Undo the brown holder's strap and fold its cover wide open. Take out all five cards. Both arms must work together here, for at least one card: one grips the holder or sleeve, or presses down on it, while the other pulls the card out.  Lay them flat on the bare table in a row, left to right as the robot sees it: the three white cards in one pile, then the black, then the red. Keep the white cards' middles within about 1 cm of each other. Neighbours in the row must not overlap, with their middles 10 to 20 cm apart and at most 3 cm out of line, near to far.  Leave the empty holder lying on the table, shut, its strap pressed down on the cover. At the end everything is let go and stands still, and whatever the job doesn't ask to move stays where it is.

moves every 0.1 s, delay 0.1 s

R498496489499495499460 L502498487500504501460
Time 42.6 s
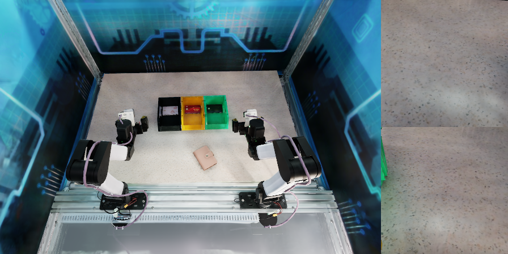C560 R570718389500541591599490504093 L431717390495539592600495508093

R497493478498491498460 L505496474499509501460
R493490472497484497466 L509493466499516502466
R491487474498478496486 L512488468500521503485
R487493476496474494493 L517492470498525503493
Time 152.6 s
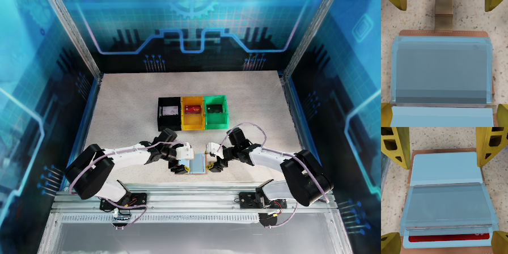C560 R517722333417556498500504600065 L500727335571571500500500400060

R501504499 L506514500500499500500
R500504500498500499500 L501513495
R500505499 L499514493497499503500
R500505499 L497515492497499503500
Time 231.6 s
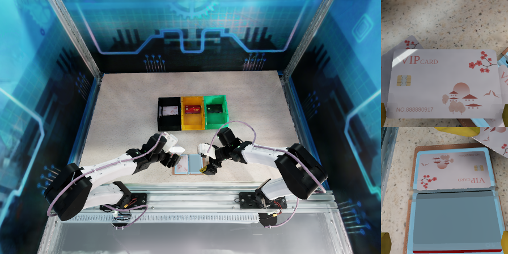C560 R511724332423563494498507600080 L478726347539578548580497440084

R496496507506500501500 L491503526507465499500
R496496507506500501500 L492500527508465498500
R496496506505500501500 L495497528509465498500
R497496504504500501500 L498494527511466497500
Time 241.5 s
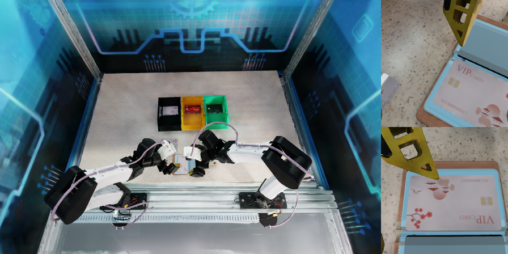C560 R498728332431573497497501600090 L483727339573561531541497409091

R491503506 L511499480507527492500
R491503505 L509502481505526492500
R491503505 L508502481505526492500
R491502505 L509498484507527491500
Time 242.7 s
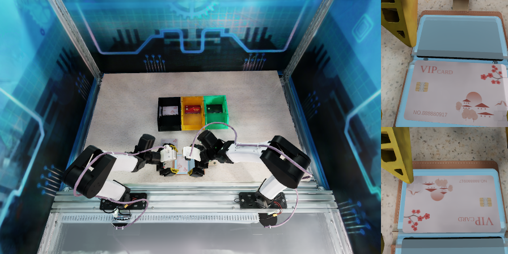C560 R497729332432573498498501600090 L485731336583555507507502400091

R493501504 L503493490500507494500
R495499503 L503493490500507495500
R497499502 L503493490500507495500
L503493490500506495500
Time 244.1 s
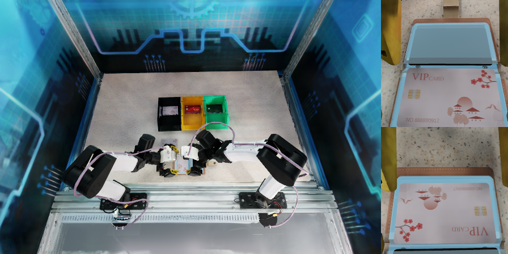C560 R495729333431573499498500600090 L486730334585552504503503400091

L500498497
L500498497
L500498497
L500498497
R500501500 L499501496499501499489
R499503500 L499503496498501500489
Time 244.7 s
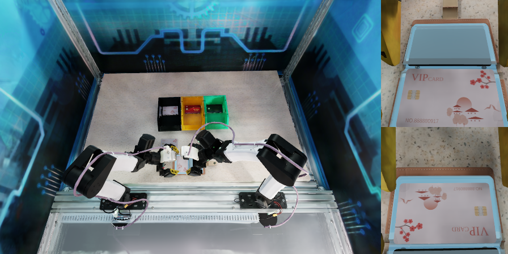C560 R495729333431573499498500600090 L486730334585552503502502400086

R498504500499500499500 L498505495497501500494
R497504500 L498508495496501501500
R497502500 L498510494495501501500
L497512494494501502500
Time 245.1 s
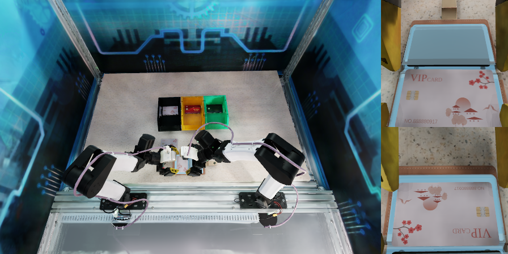C560 R495730333432573498498501600090 L486730333585552502502501400080

L497511494495500502500
L497510494495500502500
L496511493495500503500
L495514492494499504500
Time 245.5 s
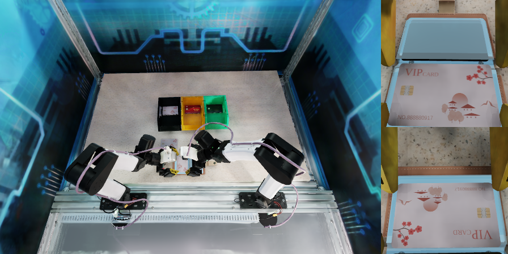C560 R495730333432573498498500600090 L486732333585553501502499400080

L494514492494499504500
L493516492493499505500
L492517491493498506500
L491518491493498506500
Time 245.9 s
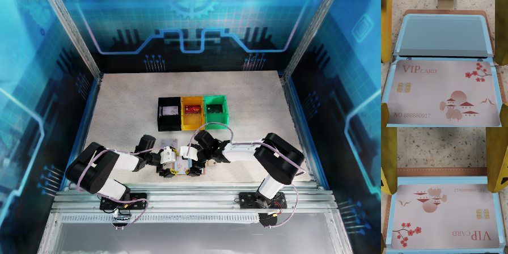C560 R495730333432573498498500600090 L486732333584554501502498400080

L491518491493498506500
L491517491493498506500
L491517491493498506500
L491517491493498506500
L491517491492498506500
L491517491493498506500
L491517490493498506500
L491517491493498506500
L491517491493498506500
L491517491493498506500
L491517491493498506500
L491517491493498506500
L491517491493498506500
L491517491493497506500
R501502499 L490520489492497508500
R501504499 L488523488491497509500
R502504499499500499500 L488523488490497509500
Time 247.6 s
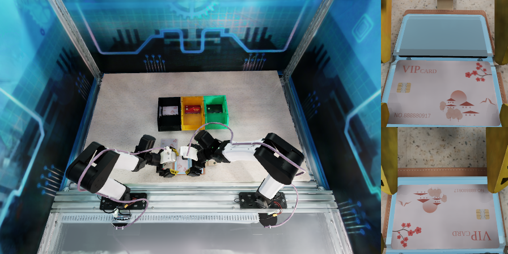C560 R494730334432573498498500600090 L486732333585553500501498400080

R502506498 L487525488490496510500
R503506498498500498500 L485527486490496511500
R503507498 L484529485489495512500
R503508498 L482531484488495513500
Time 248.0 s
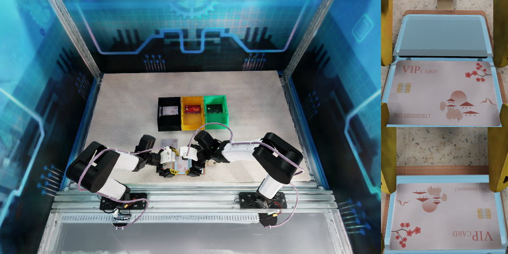C560 R495731333433574498498501600090 L486733333585553500501498400080

R503506498 L482531484488495513500
R503504498 L483531484488495513500
R503504498 L483531484488495513500
R503504498 L482530484488495513500
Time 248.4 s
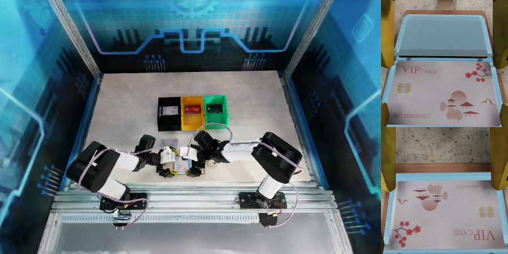C560 R495732333433574498498501600090 L486733333585553500501498400080

R503504498 L482530484488495513500
R503504498 L482531484488495513500
R503504498 L482531484488495513500
R503504498 L482531484488495513500
R503504498 L482531484488495514500
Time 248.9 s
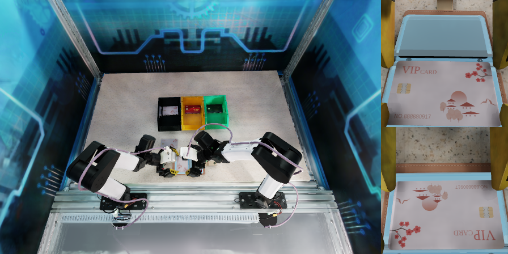C560 R495732333432574498498501600090 L486733333585553500501498400080

R503503498 L482530484488495514500
R502503498 L482530484488495514500
R502499499 L482531484488495514500
R501494500500500500500 L482530484488495514500
R501491500501500501500 L482531483488495514500
R500487501502501502500 L482531484488495514500
R500488501 L482530484488495514500
R500489501 L482530484488495514500
R500491500501500501500 L482531484488495514500
R501493500 L482531484488495514500
R501494500 L482531483488495514500
R501494500 L482530484488495514500
R501494500 L482531484488495514500
R501494500 L482531484488495514500
R501494500 L482530484488495514500
R501494500 L482531484488495514500
R500494500 L482531484488495514500
R500494500 L482530484488495514500
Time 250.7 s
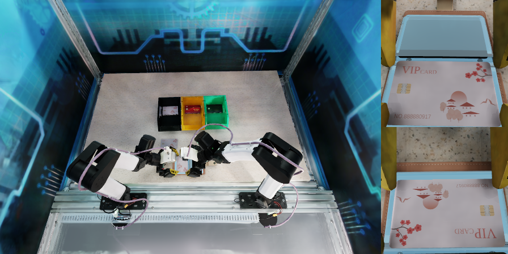C560 R495731333432573499498500600090 L486733333585553500501498400080

R500496500 L482530484488495514500
L482531484488495514500
L482531484488495514500
L482530484488495514500
R501501499499500498500 L482531484488495514500
R502503499 L482531484488495514500
R502504499498500497500 L482530484488495514500
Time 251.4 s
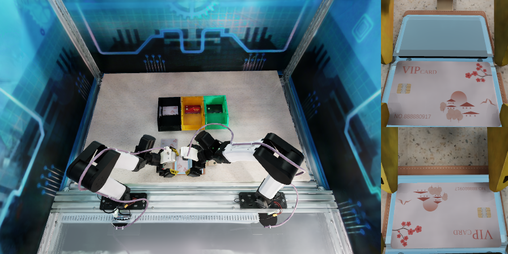C560 R495731333432573499498500600090 L486733333585553500501498400080

R502505499498500498500 L482531484488495514500
R502506499498500497500 L482531483488495514500
R501507499498500497500 L482531484488495514500
R501507499498500498500 L482531484488495514500
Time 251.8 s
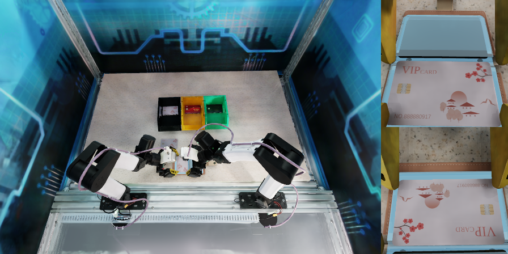C560 R495731333432574498498501600090 L486733333585553500501498400080

R501506500 L482531484488495514500
R501506500 L482531484488495514500
R501506500 L482531484488495514500
R501506500 L482531484488495514500
R501506500 L482531484488495514500
R500506500 L482531484488495514500
R500506499 L482531484488495514500
R500504500 L482530484488495514500
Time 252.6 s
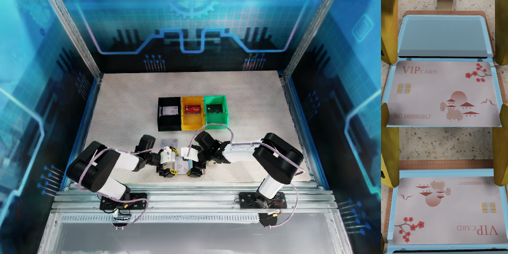C560 R496732333433574498498501600090 L486733333585553500501498400080

R500504500 L482530484488495514500
R500504500 L482531484488495514500
R500504500 L482531484488495514500
R500504500 L482531484488495514500
R500504500 L482531484488495514500
R500504499 L482531484488495514500
R500504500 L482531484488495514500
R500504500 L482531484488495514500
R500504500 L482531484488495514500
R500504499 L482531484488495514500
R500504499 L482531484488495514500
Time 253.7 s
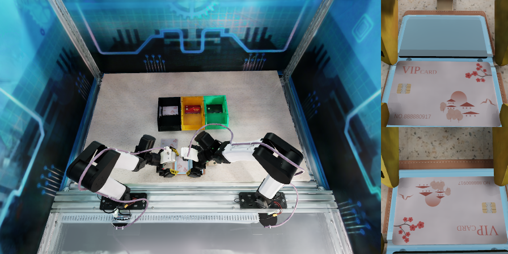C560 R495732333433574498498501600090 L486733333585553500501498400080

R500503499 L482531484488495514500
R501503499 L482531484488495514500
R501503499 L482531484488495514500
R501503499 L482531484488495514500
R501503499 L482531484488495514500
R499501501500500499500 L481532483487495514500
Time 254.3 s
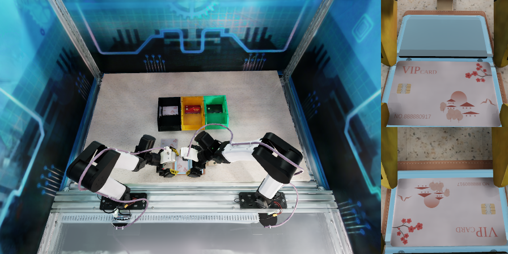C560 R495732333433574498498501600090 L486733333585553500501498400080

R498499502500500500500 L480534482486494515500
R498499501 L480534482487495515500
R496497503501500501500 L480535481486494516500
R494495504502500502500 L479536481486494516500
R494495505502500502500 L479536481486494516500
R494495505502500502500 L478537480486494517500
R495495505502500502500 L477538480485494517500
R495495505502500502500 L477538480485494517500
R495495504502500502500 L477538480485494517500
R494495504502500502500 L477538480485494517500
R494495504502500502500 L477538480485494517500
R495495505502500502500 L477538480485494517500
R495495505502500502500 L477538480485494517500
R495495505502500502500 L478538480485494517500
R494495504502500502500 L477538480485494518500
R496497502501500501491 L477538480485494518500
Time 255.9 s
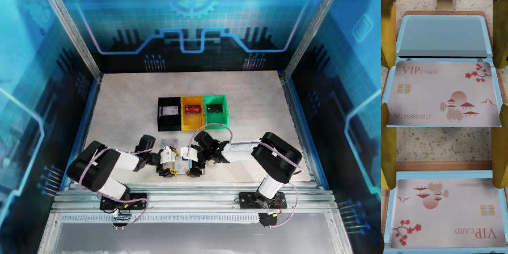C560 R495732333433574498498501600090 L486733333585553500501498400080

R499499501501500500491 L477538480485494518500
R501501499500500499495 L477538480485494518500
R502503498499500499500 L477538480485494517500
R504505496498500498500 L477538480485494518500
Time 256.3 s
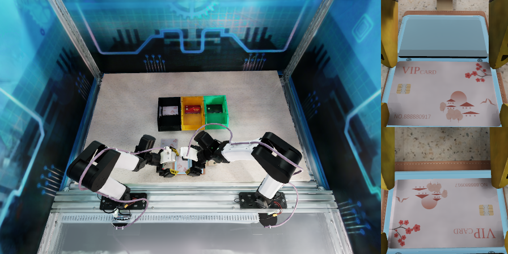C560 R495732333433574498498501600084 L486733333585553500501498400080

R505506496498500497500 L477538480485494518500
R505506496498500497500 L477538480485493518500
R505506496498500497500 L477538480485493518500
R505506496498500497500 L477538480485494518500
R505506496498500497500 L477538480486494518500
R505506496498500497500 L477538480485494518500
R505506496498500497500 L477538480485493518500
R505506496498500497500 L477538480485494518500
R504505496498500498500 L477538480485494518500
R504505496 L477538480485494518500
R504505496498500498500 L477538480485493518500
R505506496498500497500 L477538480485493518500
R505506496498500497500 L477538480485494518500
R504503497 L477538480485494518500
R502499498499500499500 L477538479485494518500
R501496498 L477538480485494518500
R500494499500500500500 L477538480485494518500
R499491500500499501500 L477538480485493518500
R498488500 L477538480485493518500
R498487500501499502500 L477538480485494518500
R497485500501499503500 L477538480485494518500
R498487500501500503500 L477538480485494518500
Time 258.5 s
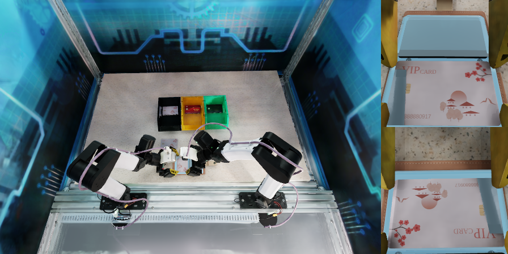C560 R495732333434575498498501600084 L486733333585553500501498400080

R498489500 L477538480485493518500
R498489500 L477538480485493518500
R498489500 L477538480485494518500
R499490499 L477538480485494518500
R499490499 L477538480485494518500
R499489499 L477538480485493518500
R499489499 L477538480485493518500
R499489499 L477538480485494518500
R499489499 L477538480485494518500
R499490499 L477538480485494518500
R499490499 L477538479485493518500
R499490500 L477538480485494518500
R499490499 L477538480485494518500
R499490499 L477538480485494518500
R499490499 L477538480485493518500
R499490499 L477538480485493518500
R499490499 L477538480485494518500
R498491500 L477538480485494518500
R496492500500499503500 L477539480485493518500
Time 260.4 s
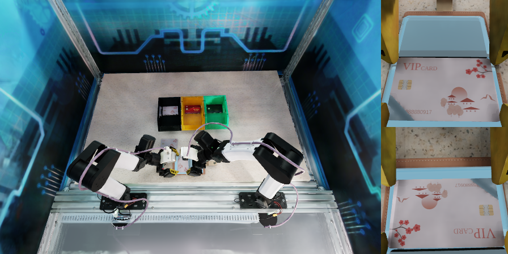C560 R496732333435576498499502600084 L486732333585552500501498400080

R495492500500498503500 L477539480485493518500
R495492500500498504500 L477539480485493518500
R498496499500499503500 L477539480485493518500
R502499497499499502500 L477539480485493518500
R503499497 L477538480485493518500
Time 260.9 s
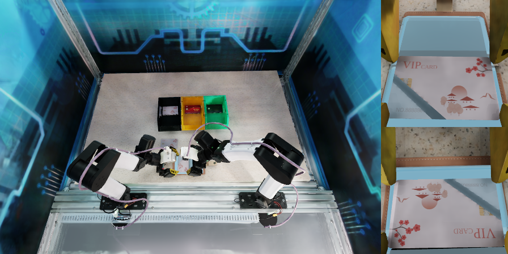C560 R496731333435576498500502600084 L486732333585552500500498400080

R504498498 L477539480485493518500
R504499498 L477539480485493518500
R504500500 L477538480485493518500
R506500502 L477538480485493518500
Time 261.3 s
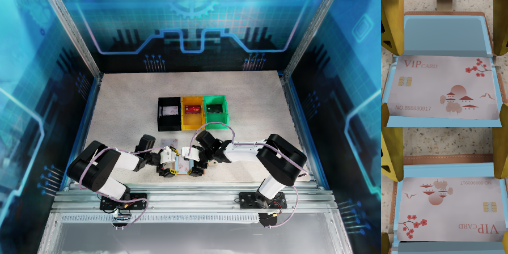C560 R498730332435576497499504600082 L486732333585552500501498400080

R500500500500500500500 L477538480485493518500
R500500500 L477538480485493518500
L477538479485493518500
R498500502 L477538480485493518500
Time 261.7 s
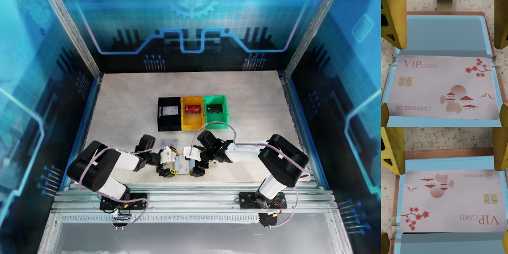C560 R499730332435576496500505600082 L486732333585552500501498400080

R498500503 L477538480485493518500
R498500503 L477538480485493518500
R497497503501500501508 L477538480485493518500
R497493503501500501508 L477538480485493518500
R494493505503500502505 L477538480485493518500
